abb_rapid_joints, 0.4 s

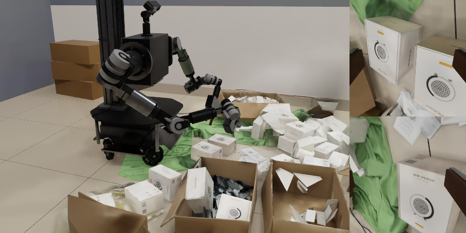R joints 142 -106 -121 -47 42 69 49, 607 106 186, 17 61 -78, -24 -74 -63, 74. L joints -104 -61 143 -121 -54 73 136, 416 214 184, -11 -62 -77, 24 74 -63, 73. Torso joints 40. Base. Camera 753 -1763 947, -26 90 -34, 96 28 0
T_ROB_R: MoveAbsJ [142.4,-106.0,-121.3,-46.5,41.6,69.3,48.8], vmax, fine, tool0;
T_ROB_R: g_MoveTo 73.8;
T_ROB_L: MoveAbsJ [-104.3,-60.5,143.4,-121.0,-54.4,72.7,136.2], vmax, fine, tool0;
T_ROB_L: g_MoveTo 72.7;
Set_torso [40.2];
Set_base [0.0,0.0,0.0];

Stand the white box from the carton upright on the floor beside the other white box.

Stop;
